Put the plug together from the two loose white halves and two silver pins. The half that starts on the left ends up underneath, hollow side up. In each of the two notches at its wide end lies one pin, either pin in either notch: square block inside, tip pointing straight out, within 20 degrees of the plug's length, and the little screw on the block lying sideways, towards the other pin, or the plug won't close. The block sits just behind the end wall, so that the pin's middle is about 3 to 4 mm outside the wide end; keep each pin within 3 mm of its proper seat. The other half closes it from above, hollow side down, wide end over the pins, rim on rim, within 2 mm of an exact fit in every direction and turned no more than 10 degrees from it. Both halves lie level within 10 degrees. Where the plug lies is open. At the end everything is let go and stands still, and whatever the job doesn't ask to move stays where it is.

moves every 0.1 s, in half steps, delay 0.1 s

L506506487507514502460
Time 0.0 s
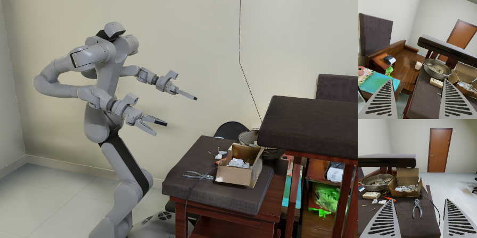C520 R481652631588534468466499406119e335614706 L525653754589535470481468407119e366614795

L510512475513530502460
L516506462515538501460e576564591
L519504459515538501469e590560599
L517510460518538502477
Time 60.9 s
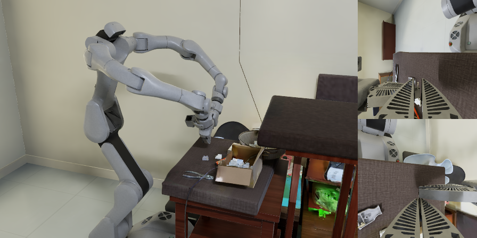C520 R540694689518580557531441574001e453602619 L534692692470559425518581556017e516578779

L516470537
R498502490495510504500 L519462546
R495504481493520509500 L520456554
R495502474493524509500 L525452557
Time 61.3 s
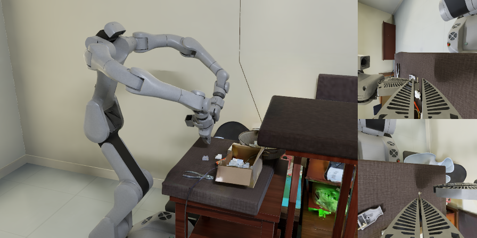C520 R540694688519582554536443574001e452602618 L537686700470559425518581556017e516574783

R497502480494514507500 L519470535
R495504474492518507500 L509488514
R492506467490528512500 L499498504
R489506459487536516500
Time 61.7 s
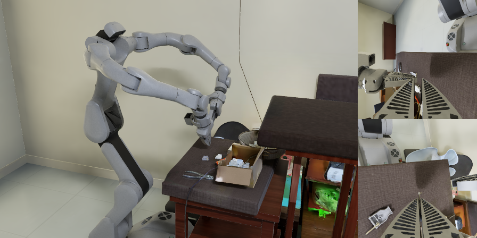C520 R539695684521586547549449570001e448600614 L540681705470559425518581556017e515571786

R491504458486536514500
R490504461486536514500
R489506459487536516500
R489506459487536516500e495504498
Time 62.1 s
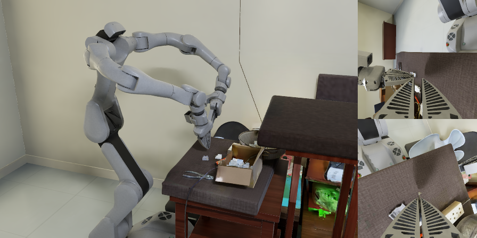C520 R537696676522592533571461559001e445598611 L540681706470559425518581556017e515571786

R490506461488536513500e499506503
R488508466488536515500
R485508465488534515500
R489504466488534515500
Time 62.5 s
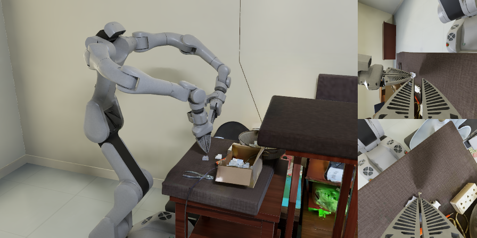C520 R535698668519596520587474542001e445598611 L540681706470559425518581556017e515571786

R491502465487536516500
R494502466487536516500
R494500466488536513500
R497498480492520507500
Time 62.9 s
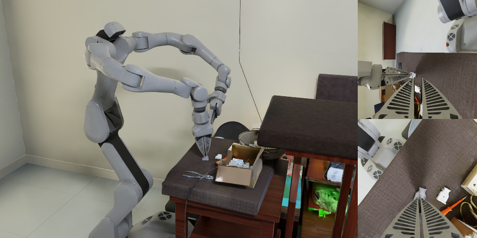C520 R533699661512599507597487521001e450598615 L539681706470559425518581556017e515571786

R498498482492518507500e522478513
R494500479493522509500e528476518
R501496474492522507500
R503498484495512504500
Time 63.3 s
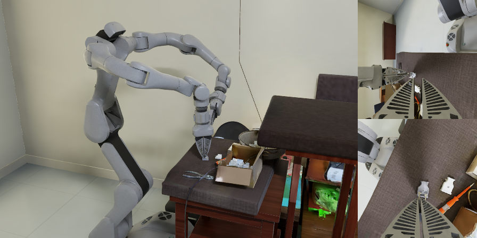C520 R532699656506600501600494507001e454595618 L539681706470559425518581556017e515571786

R496502489496510506500
R491502488496510506500e517480511
R493502488496512506500e517476511
R505494483494512502500
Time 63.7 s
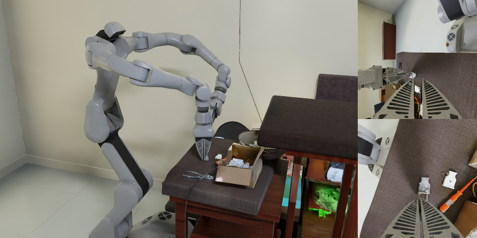C520 R531700654502600498600498499001e456594620 L539681706470559425518581556017e515571786

R503496484494510502500
R495502487494510507500
R495502491496508506500
R497500497e508484504
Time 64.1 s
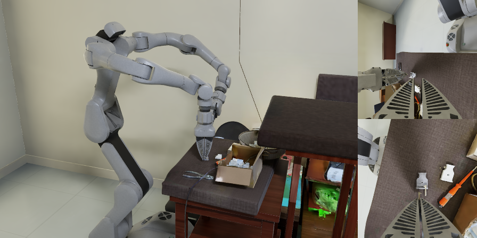C520 R531700652500600494600500492001e459592622 L539681706470559425518581556017e515571786

R495502498e504484499
R505496496
hold
hold
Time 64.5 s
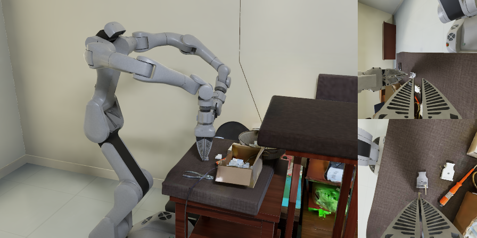C520 R531700651499600493600501491001e460591623 L539681706470559425518581556017e515571786

hold
R498502505
R500506511
R500508513
R498510511
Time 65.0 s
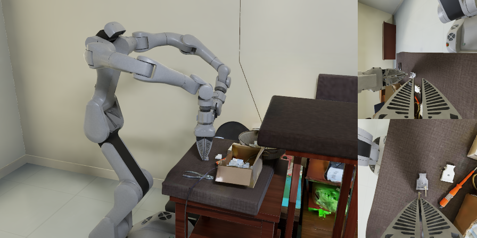C520 R531700653499600494600500492001e460591624 L539681706470559425518581556017e515571786

R496508508
R499506509e506488504
R500508511e507488506
R507500506499502498500
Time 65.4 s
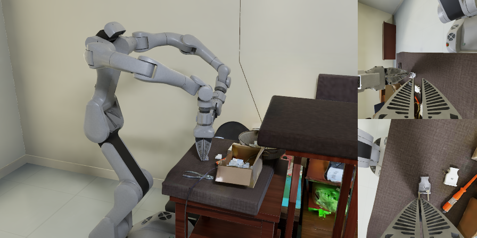C520 R530702655498600494600501491001e461591625 L539681706470559425518581556017e515571786

R504502505
R500504500
R498506501
R498508501
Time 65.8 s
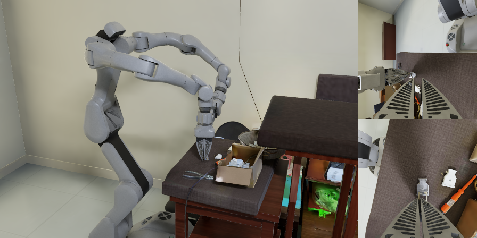C520 R531702655499600494600500491001e462590625 L539681706470559425518581556017e515571786

R498506501
R498504501e502492499
hold
hold
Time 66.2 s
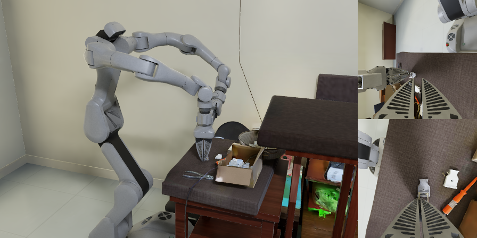C520 R531703656499600494600501490001e462590626 L539681706470559425518581556017e515571786

hold
hold
R500500500500500500508
R500500500500500500508
R499500498500500500507
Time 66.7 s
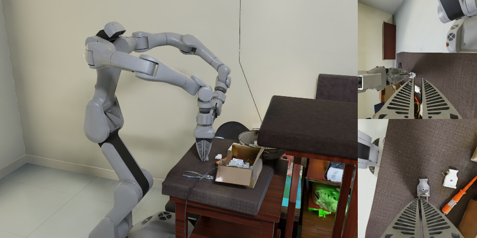C520 R531703655499600494600500490004e462590626 L539681706470559425518581556017e515571786

hold
hold
hold
R505480502
R510460505502502499500
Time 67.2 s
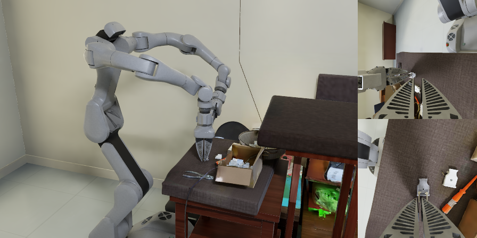C520 R531703655499600494599500490007e462589626 L539681706470559425518581556017e515571786

R537466514512510498500
R557480522519516495500
R554496519518514496500
R524504514511508500500
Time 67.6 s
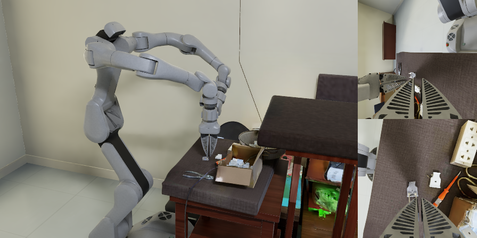C520 R539697657501600502599499483007e463589627 L539681706470559425518581556017e515571786

R520502514509506501500
R525500516510506498500
R527500516510508498500
R520502514508506499500
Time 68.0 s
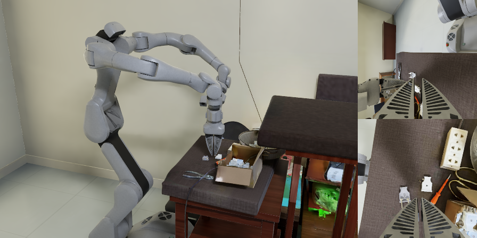C520 R545697659502600508598499478007e464592630 L539681706470559425518581556017e515571786

R516502513508504499500
R513502512506504500500
R510502509504504501500e508496510
R509502512504502501500e508494510
